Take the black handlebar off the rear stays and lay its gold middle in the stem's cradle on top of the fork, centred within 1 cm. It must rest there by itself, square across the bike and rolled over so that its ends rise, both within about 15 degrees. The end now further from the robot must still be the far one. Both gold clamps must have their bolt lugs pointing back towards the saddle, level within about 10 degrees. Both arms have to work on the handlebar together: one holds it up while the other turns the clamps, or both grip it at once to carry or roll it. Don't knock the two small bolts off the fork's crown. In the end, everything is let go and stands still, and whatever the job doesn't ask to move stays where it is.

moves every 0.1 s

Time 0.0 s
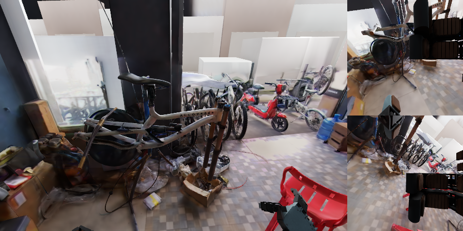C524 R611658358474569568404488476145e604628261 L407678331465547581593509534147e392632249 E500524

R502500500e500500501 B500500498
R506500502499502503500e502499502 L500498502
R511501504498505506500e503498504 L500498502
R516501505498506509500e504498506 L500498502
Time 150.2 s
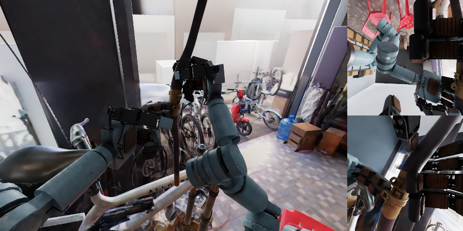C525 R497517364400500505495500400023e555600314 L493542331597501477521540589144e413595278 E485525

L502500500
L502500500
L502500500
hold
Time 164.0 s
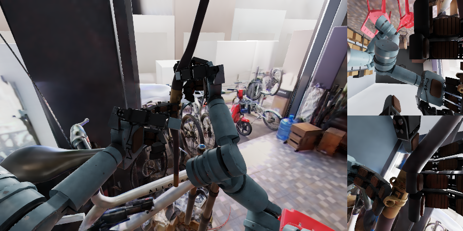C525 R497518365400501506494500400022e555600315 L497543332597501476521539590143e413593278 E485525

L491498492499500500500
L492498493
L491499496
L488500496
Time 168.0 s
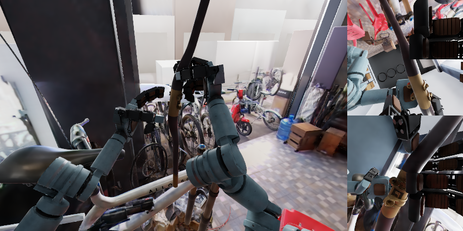C525 R497518365400501506494500400022e555600315 L486550365598511483518498598143e408601275 E485525

L507500502501500500500
L508500501
L507501501
L506500500
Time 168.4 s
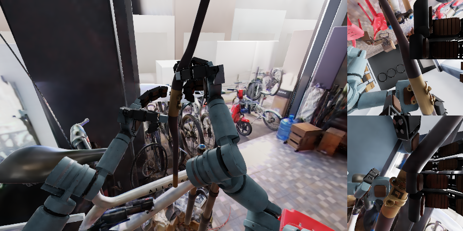C525 R497518365400501506494500400022e555600315 L489549366598511483518497598143e412600274 E485525

L505500500
L505500501
L504500501
L503500500
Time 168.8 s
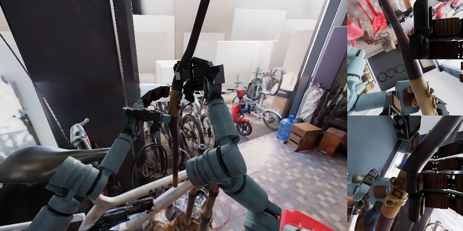C525 R497518365400501506494500400022e555600315 L491550366598511482518497598143e414600274 E485525

L503500500
L503500500
L503500499
L503500499
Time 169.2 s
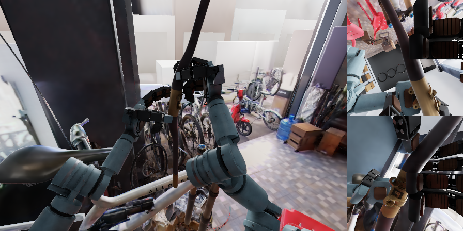C525 R497518365400501506494500400022e555600315 L492550366598511482518497598143e415600274 E485525

L503500499
L502500499
L502501500
L503500500
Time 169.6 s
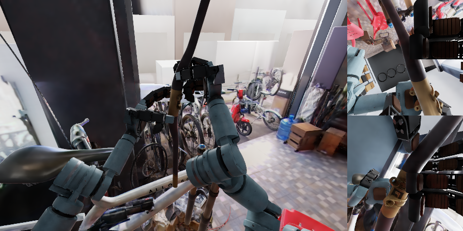C525 R497518365400501506494500400022e555600315 L494550366598511482518497598143e417600273 E485525

L503500499
L502500499
L502500500
L502500500
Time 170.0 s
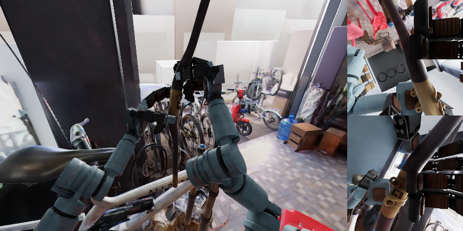C525 R497518365400501506494500400022e555600315 L495550365598511482518497598143e418601273 E485525

L502500499
L502500499
hold
hold
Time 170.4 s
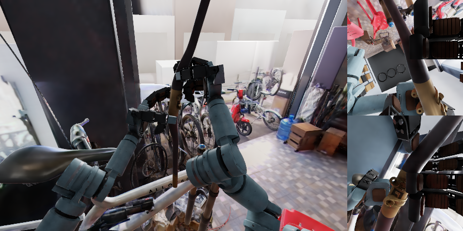C525 R497518365400501506494500400022e555600315 L495550365598511482518497598143e418601273 E485525

hold
hold
L500500500501500500460
L500500500501500500460
L500500500500500500460
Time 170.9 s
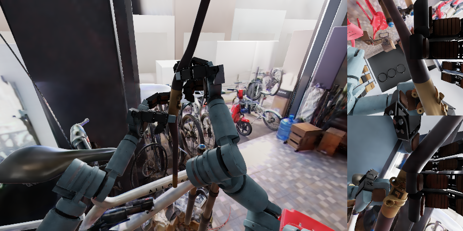C525 R497518365400501506494500400022e555600315 L495550365598512483518496598087e419601272 E485525

L500499500500500500460
L500500500500500500460
L500500500500500500460
L500500500500500500468
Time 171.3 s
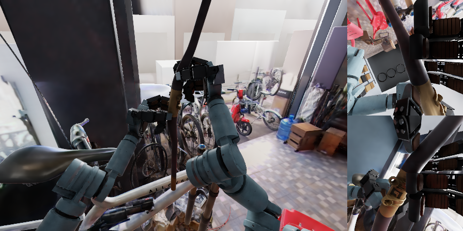C525 R497518365400501506494500400021e555600315 L495550365598511483518497598032e419601273 E485525

L500500500500500500475
L500499500500500500475
L500499500500500500475
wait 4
R500500500500500500517
R500500500500500500517
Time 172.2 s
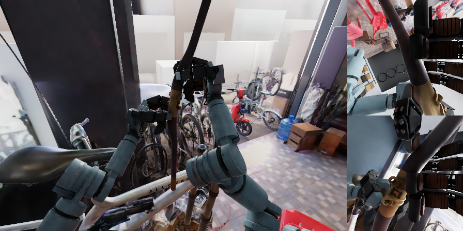C525 R497518365400501506494500400024e555600315 L495550365598511483518497598032e419601273 E485525

R500500500500500500514
hold
hold
hold
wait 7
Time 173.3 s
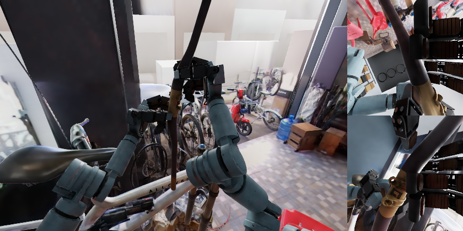C525 R497518365400501506494500400028e555600315 L495550365598511483518496598032e419601273 E485525

R500499500500500500540
R500499500500500500540
R500500500500500500540
R500500500500500500540
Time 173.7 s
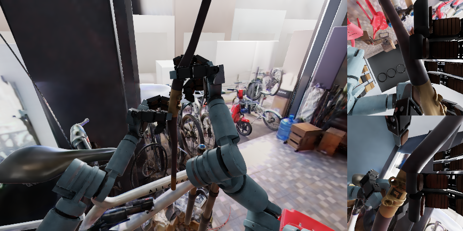C525 R497518365400501506494500400090e555600315 L495550365598511483518496598032e419601273 E485525

R500499500500500500540
R500499500500500500540
R500500500500500500529
R500500500500500500512
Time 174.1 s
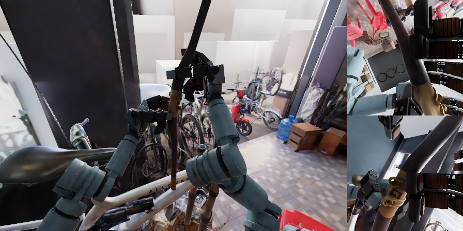C525 R497518365400501506494500400141e555600315 L495550365598511483518496598032e419601273 E485525

hold
hold
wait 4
R506500499
R512500499
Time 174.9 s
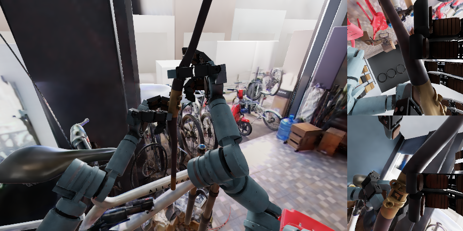C525 R499517364400500505495500400142e555601314 L495551366598512483517497598032e419601273 E485525

R512499499
R512501497
R513502495
R513502495
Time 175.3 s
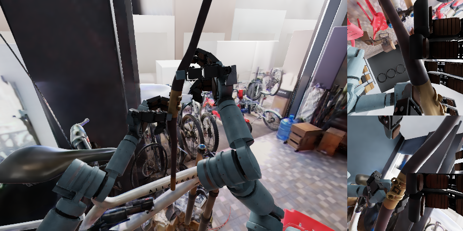C525 R504517362400500505495500400142e558602314 L495551366598512483517497598032e419601272 E485525

R513501495e509502504
R512502496e509502504
R508500497
R507503501497498501500
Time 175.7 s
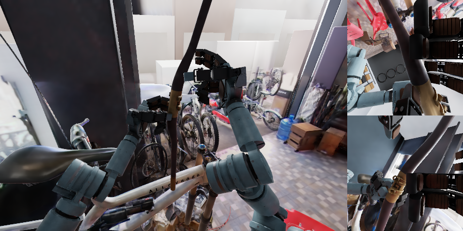C525 R508518361400500504496499400142e560604315 L495551366598512483517497598032e419601272 E485525

R510507504495497502500
R511507505494497503500
R510507505494497502500
R508505503496497502500
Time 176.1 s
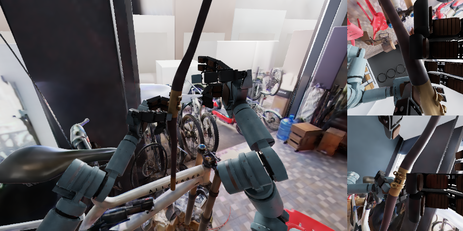C525 R513521363400497500501491400142e561605314 L495551366598512483517497598032e419601272 E485525

R504505506495497503500 L500502500499500499490
R500506511493496503500 L500505500498500498490
R499506512492495503500 L500506500497500498490
R500505510494496502500 L500504499497501498490
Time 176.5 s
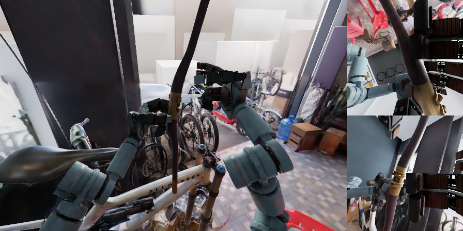C525 R514524367400493495506482402142e561605314 L495553366598509483517499598032e419602271 E485525

R499505510494496502500e503496506 L500504499497501498490
R499506511492495503500e502494507 L499506500497500498490
R499506511492495503500 L499506500496500497490
R499504507494497502500 L500504500497500498490
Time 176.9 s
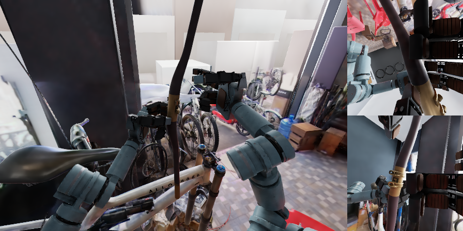C525 R513527372401488488515471406142e562603316 L494555366598504482518504598032e419603270 E485525

R500506506493495502500 L500505499497500498490
R501509508489492504500 L500508499495501497490
R501506506492494503500 L500506500497501498490e496501500
R503506500493493502500e505496506 L499506500497500497490
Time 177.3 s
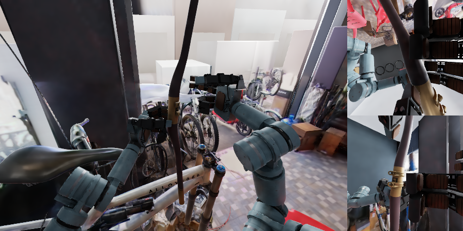C525 R513531374404482480525459412142e561602318 L495557365598499481519508598032e419604270 E485525

R505510497489490503500 L499510499495500497490
R505508493489490503500 L500510499494501496490
R505506490490490503500 L500508499495501496490
R504504492493492502500 L500506499496500498490
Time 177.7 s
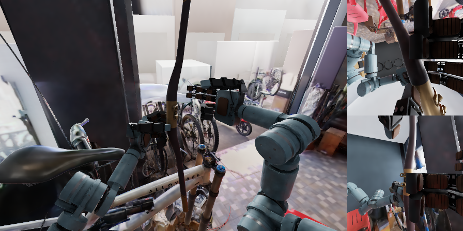C525 R515535371408474470540447425142e562600320 L494562365598492481520515597032e419606268 E485525

R503503492495493501500e508496507 L500505500497500498490
R502504489494492501500e509496508 L500506500497501497490
R503504488493492501500 L499507500496501497490
R502502493496495501500 L499504500
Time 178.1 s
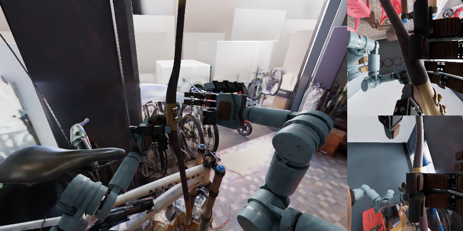C525 R515537366413470462548441435142e564598323 L494564365597488480522519596032e419607267 E485525

R501501493498496500500 L500503499498500499490
R502503489497494499500 L500504499497500499490
R502502488496493500500e508495507 L500505500497500498490
R502502487496493500500e509495507 L500505500497500498490
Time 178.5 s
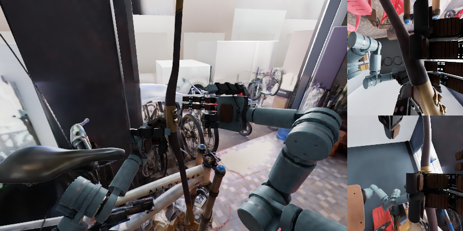C525 R516538362417468455554438443143e566597324 L494566364597485481523522595032e419608267 E485525

R502502492498496499500 L500503500e496499502
R502501493499496499500 L500502500499500499490e495499502
R502502489498495499500 L500503499499500499490
R503502488498495499500 L500503499498500499490
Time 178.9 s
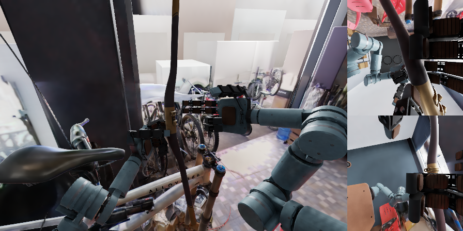C525 R516539358419468451557436449143e567595326 L494567365597482481523524594032e418608267 E485525

R503502487499495499500e511497505 L500503500498500499490
R503502488498495499500e514498506 L500502500498501499490
R503503491499496498500 L500502500
R502501494499497499500 L499502500499500499490
